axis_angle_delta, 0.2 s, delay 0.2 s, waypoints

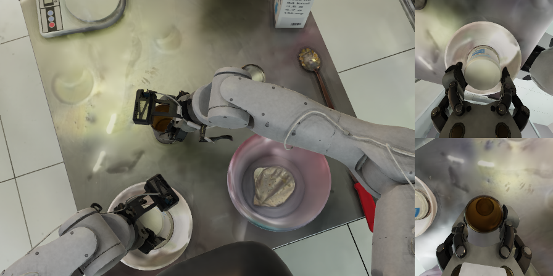R 516 -24 78, 24 52 -82, 91 -42 0, 70. L 309 81 78, 12 -32 -94, -94 -34 0, 79. Camera 176 -8 1159, 24 -8 -97, -32 -95 0

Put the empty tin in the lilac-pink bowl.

right position: 0.0 0.0 1.5; rotation: -0.41 -0.28 -0.87 0.1; gripper: 3.0
left position: -0.1 -0.1 0.0; rotation: -0.86 0.49 0.11 0.4; gripper: 11.2
